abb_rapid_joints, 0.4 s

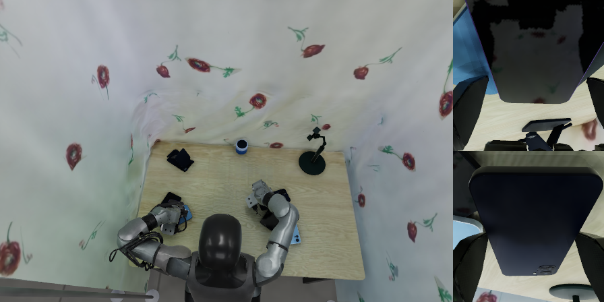R joints -104 -40 116 18 14 26 63, 325 -182 44, 5 -37 -93, 91 40 -10, 70. L joints -57 90 -68 -25 66 -32 -49, 241 240 38, 40 18 -90, 8 97 23, 82. Camera -86 -6 1206, 48 3 -87, 9 -100 1
T_ROB_R: MoveAbsJ [-104.0,-39.6,116.5,17.6,14.0,25.5,62.7], vmax, fine, tool0;
T_ROB_R: g_MoveTo 69.6;
T_ROB_L: MoveAbsJ [-56.8,90.2,-68.5,-24.9,65.6,-32.1,-49.1], vmax, fine, tool0;
T_ROB_L: g_MoveTo 81.8;

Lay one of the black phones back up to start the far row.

T_ROB_R: MoveAbsJ [-107.4,-41.1,119.3,14.7,4.4,11.7,57.1], vmax, fine, tool0;
T_ROB_R: g_MoveTo 28.4;
